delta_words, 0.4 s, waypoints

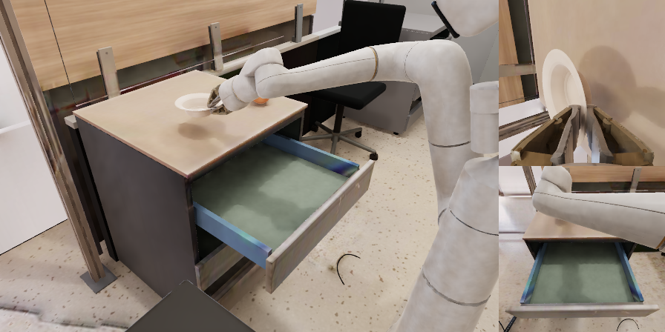R -112 447 1001, -61 61 51, 47 80 -38, 2. Camera 1313, 0 56 83, 100 0 0

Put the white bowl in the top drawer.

R right 126 up 4 near 86 tipaway 1 tipleft 1 close 2
